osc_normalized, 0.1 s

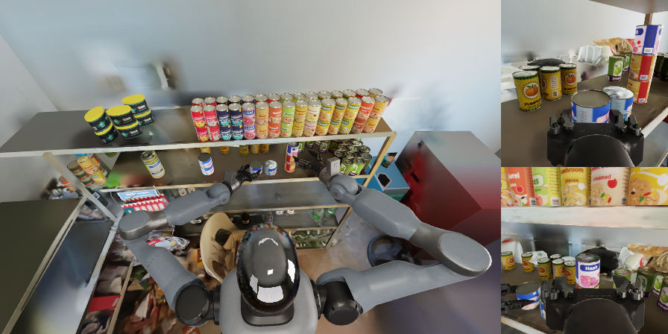R 604 -225 185, 91 33 -26, 35 -94 0, 83. L 659 -8 42, 74 -61 -27, -63 -77 0, 66. Camera -127 27 923, 67 0 -74, -4 -100 -3

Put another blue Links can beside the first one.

[0.000, 0.000, 0.000, 0.000, 0.000, 0.000, -0.61, -0.003, -0.001, -0.002, 0.000, 0.000, 0.000, -0.04]
